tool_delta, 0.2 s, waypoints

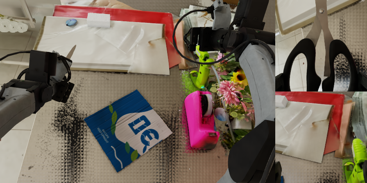R 244 445 500, -25 62 74, 96 9 25, 98. L -230 597 392, -16 76 63, 91 36 -20, 85. Camera 714, 8 84 53, 100 -9 0

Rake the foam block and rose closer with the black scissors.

R523489534506504499500 L556475496512511510458
